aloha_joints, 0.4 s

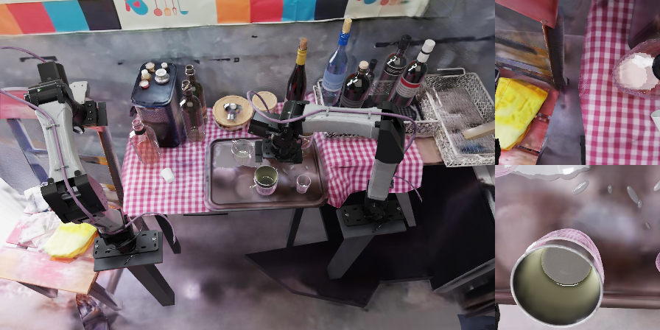R joints 66 99 87 -71 6 72, 157 -93 160, 15 7 -99, -11 -99 -9, 90. L joints 13 75 92 -80 6 11, 276 446 297, 45 0 -89, 1 -100 1, 90. Camera -446 76 1081, 54 -7 -84, -13 -99 0
[0.223, 1.312, 1.597, -1.394, 0.101, 0.184, 1.00, 1.148, 1.731, 1.522, -1.237, 0.103, 1.256, 1.00]

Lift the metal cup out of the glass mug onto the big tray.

[0.223, 1.312, 1.597, -1.394, 0.101, 0.184, 1.00, 1.197, 1.781, 1.555, -1.234, 0.102, 1.334, 1.00]
